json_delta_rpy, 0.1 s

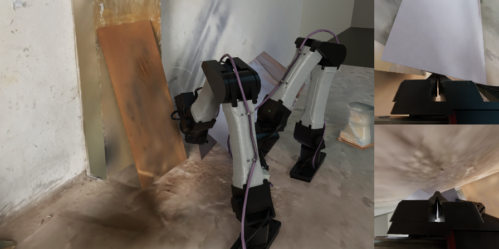R 192 -90 22, 48 -6 -88, 63 72 29, 0. L 340 -105 70, 24 -86 -46, -96 -26 -1, 0. Camera -260 922 631, 50 -78 -39, -84 -54 -1

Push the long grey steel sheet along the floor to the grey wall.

{"right": {"position": {"x": 0.2, "y": 3.7, "z": -0.7}, "rotation": {"roll": 1.0, "pitch": 0.1, "yaw": 0.2}}, "left": {"position": {"x": -1.0, "y": 1.1, "z": -3.6}, "rotation": {"roll": 0.1, "pitch": 0.5, "yaw": -0.2}}}
